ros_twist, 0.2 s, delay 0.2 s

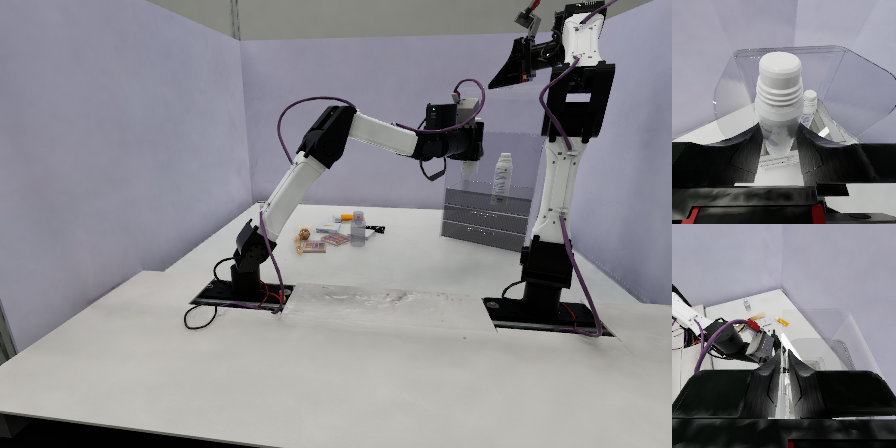R 350 -253 459, 47 87 -16, 88 -47 6, 10. L 402 -234 280, 79 -61 5, -61 -79 -1, 44. Camera -674 9 403, 94 13 -32, 14 -99 0

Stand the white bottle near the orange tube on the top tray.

right_twist: {linear: {x: 0.000, y: 0.000, z: 0.000}, angular: {x: 0.00, y: 0.00, z: 0.00}}
right_gripper: {position: 0.000}
left_twist: {linear: {x: 0.086, y: -0.059, z: -0.083}, angular: {x: -0.01, y: 0.00, z: 0.02}}
left_gripper: {position: 0.029}
